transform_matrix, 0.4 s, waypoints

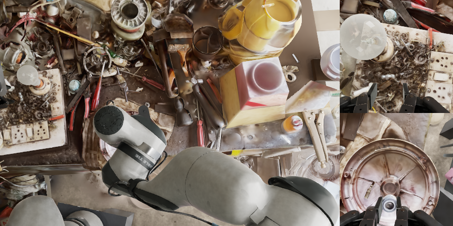R 315 228 82, 1 1 -100, -91 -43 -1, 26. L 377 621 125, 10 -21 -97, -87 -49 2, 47. Camera 187 60 1212, 21 4 -98, 20 -98 0
right matrix: 0.425 -0.905 0.011 0.315 -0.905 -0.425 0.007 0.228 -0.002 -0.013 -1.000 0.082; gripper: 0.026
left matrix: 0.477 -0.873 0.099 0.377 -0.847 -0.487 -0.213 0.621 0.234 0.017 -0.972 0.125; gripper: 0.047

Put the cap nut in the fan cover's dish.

right matrix: 0.426 -0.905 0.003 0.316 -0.905 -0.426 -0.001 0.235 0.002 -0.002 -1.000 0.075; gripper: 0.000
left matrix: 0.471 -0.875 0.109 0.385 -0.854 -0.484 -0.193 0.622 0.221 -0.002 -0.975 0.122
